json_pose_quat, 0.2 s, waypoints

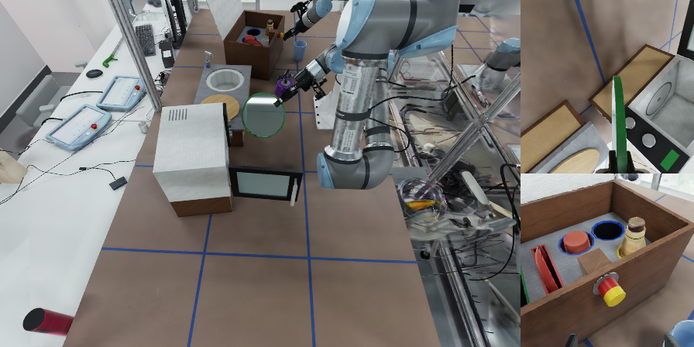R 269 -420 200, 48 -46 -75, -71 -71 -2, 87. L 341 248 272, 74 31 -59, 20 74 64, 10. Camera 380 1125 1014, 2 -57 -82, -100 -4 0
{"right": {"position": [0.269, -0.420, 0.200], "rotation": [0.130, 0.862, -0.361, 0.332], "gripper": 0.087}, "left": {"position": [0.341, 0.248, 0.272], "rotation": [0.358, 0.233, 0.862, 0.274], "gripper": 0.010}}

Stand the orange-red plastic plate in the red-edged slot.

{"right": {"position": [0.189, -0.431, 0.134], "rotation": [0.266, 0.753, -0.401, 0.449]}, "left": {"position": [0.317, 0.138, 0.299], "rotation": [0.348, 0.130, 0.922, 0.111], "gripper": 0.000}}
